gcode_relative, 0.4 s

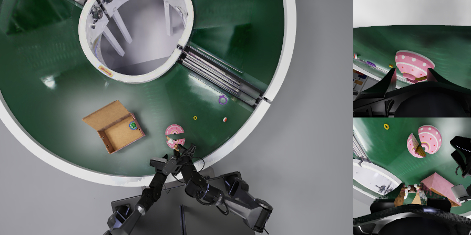R 280 -72 213, 57 13 -81, -64 69 -34, 27. L 231 -22 61, 61 -48 -64, 33 88 -34, 46. Camera 380 -85 1189, 4 -2 -100, -26 -97 1

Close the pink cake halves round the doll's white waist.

T1 G91 G1 X5.2 Y-0.9 Z-6.2 A7.8 B7.2 C-11.8 S21.9
T2 G91 G1 X-2.3 Y-3.8 Z-15.6 A8.6 B-9.8 C-6.2 S48.0
